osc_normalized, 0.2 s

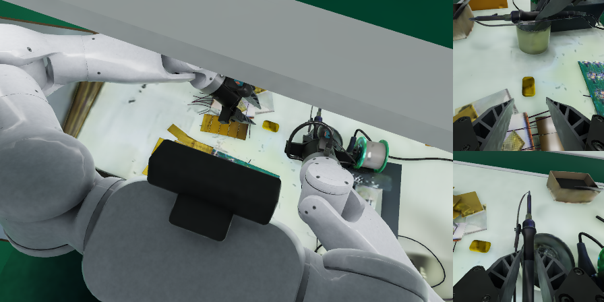R 322 -145 90, 69 4 -73, 13 -99 7, 17. L 342 15 46, 0 -70 -71, -100 0 0, 44. Camera 25 -25 834, 25 9 -96, 34 -94 0

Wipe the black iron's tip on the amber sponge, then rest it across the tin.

[0.017, -0.020, 0.003, -0.025, -0.005, -0.042, 1.00, 0.001, 0.016, 0.022, 0.000, 0.000, 0.000, -0.08]
